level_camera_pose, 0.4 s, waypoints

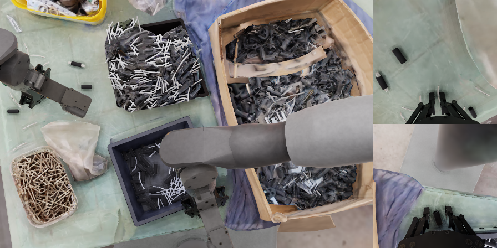R 43 1043 -16, 12 94 -32, -93 0 -36, 27. L -301 1050 229, 1 100 1, -41 1 -91, 9. Camera 1059, 0 99 15, 100 0 0
R511761246512594468407500464027 L425763307501600501459501409009

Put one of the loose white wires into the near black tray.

R509761248512594468407500464028 L425764306500600500459500409010
